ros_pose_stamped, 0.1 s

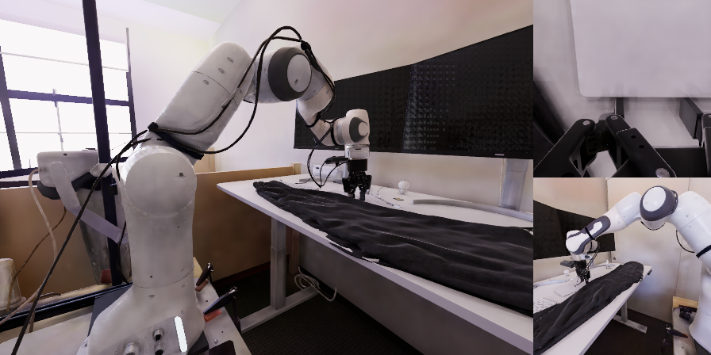R 714 65 11, 2 -7 -100, 100 -9 2, 56. Camera -40 -444 242, 53 83 -17, 84 -54 0
pose: {position: {x: 0.7139, y: 0.0649, z: 0.0107}, orientation: {x: 0.738, y: 0.674, z: -0.016, w: 0.032}}
gripper: {position: 0.0556}

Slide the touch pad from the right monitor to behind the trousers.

pose: {position: {x: 0.7135, y: 0.0949, z: 0.0110}, orientation: {x: 0.738, y: 0.674, z: -0.017, w: 0.028}}
gripper: {position: 0.0555}
